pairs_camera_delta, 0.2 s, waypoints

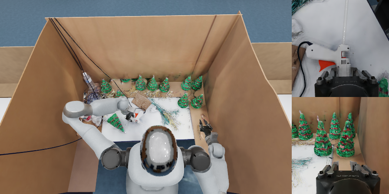R 464 190 1279, -1 -58 82, 100 -2 0, 31. L -116 201 1379, 21 52 83, -36 83 -43, 37. Camera 1354, -2 -46 -89

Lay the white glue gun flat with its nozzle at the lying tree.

R: position x=+0 y=+0 z=+0 grip=+1 | L: position x=-1 y=+19 z=-8 rotation rx=-0.8 ry=-2.4 rz=-4.6 grip=-37
